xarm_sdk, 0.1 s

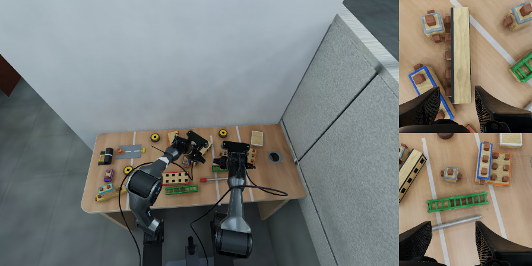R 228 -201 169, 38 -8 -92, -20 -98 0, 52. L 326 -36 82, 26 -22 -94, -64 -77 0, 43. Camera -173 -37 1026, 56 -3 -83, -4 -100 0
right.set_servo_cartesian([228.2, -200.9, 168.8, -179.8, -22.9, -11.7])
right.set_gripper_position(449)
left.set_servo_cartesian([325.8, -36.4, 81.8, 179.7, -19.9, -39.7])
left.set_gripper_position(366)

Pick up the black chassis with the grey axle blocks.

right.set_servo_cartesian([229.4, -200.7, 169.0, -179.6, -23.1, -12.0])
right.set_gripper_position(457)
left.set_servo_cartesian([327.6, -39.7, 66.4, 179.8, -19.7, -39.8])
left.set_gripper_position(375)
